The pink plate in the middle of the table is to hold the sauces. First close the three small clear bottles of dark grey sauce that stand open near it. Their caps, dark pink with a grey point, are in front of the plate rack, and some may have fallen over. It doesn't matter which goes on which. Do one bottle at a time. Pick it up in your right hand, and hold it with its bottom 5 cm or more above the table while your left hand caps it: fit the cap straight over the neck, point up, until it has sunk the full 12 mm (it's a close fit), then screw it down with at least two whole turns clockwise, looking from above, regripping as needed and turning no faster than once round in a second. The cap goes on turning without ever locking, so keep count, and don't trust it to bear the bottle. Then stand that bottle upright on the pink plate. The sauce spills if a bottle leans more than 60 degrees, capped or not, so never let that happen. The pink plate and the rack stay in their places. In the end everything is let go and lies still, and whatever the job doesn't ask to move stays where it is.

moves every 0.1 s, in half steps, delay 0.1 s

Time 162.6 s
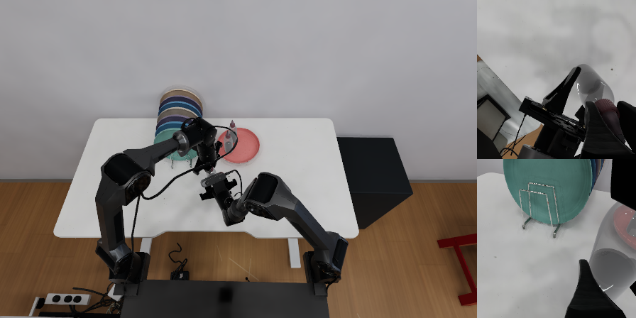C558 R470732369460541582590498544038 L471712367500600500555500584022

L500508500501500498490
L500508500500548500490
L500506500502596501490
L500506500502632501490
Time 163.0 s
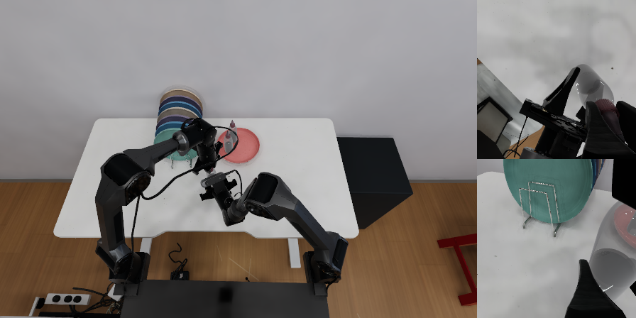C558 R470732369460541582590498544038 L471712367500600500564500577021

L500506500502644501490
L499506497502648501490
L499504497502650501490
L499504497502650501490
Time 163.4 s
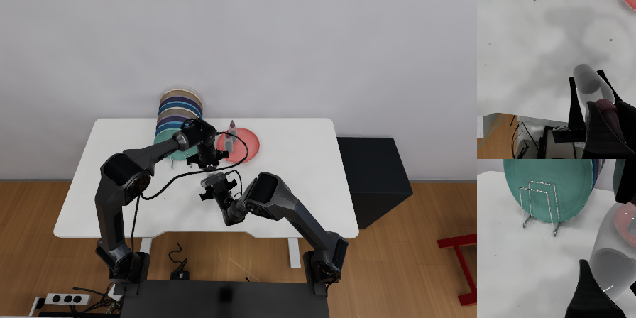C558 R470732369460542582589498545038 L471712367500600500600500509021

L498504499501650503490
L498504499501648503490
L498504499501648503490
L498504499502648501490
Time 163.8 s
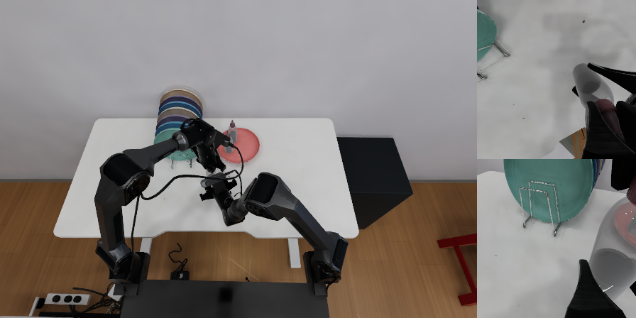C558 R470732369460542582589498545038 L471712368500600500574500432021

L498506499502650501490
L498506499501650503490
L496506498501648503490
L496506500501648503490
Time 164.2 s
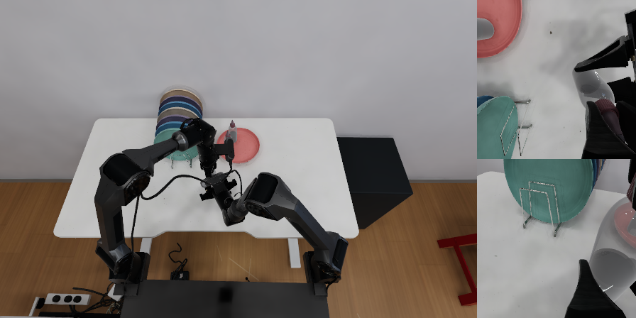C558 R470732369460541582589498545038 L471712368500600500499500400021

L497506501501648503490
L497506501501648503490
L497506501501648503490
L498500504499602502514
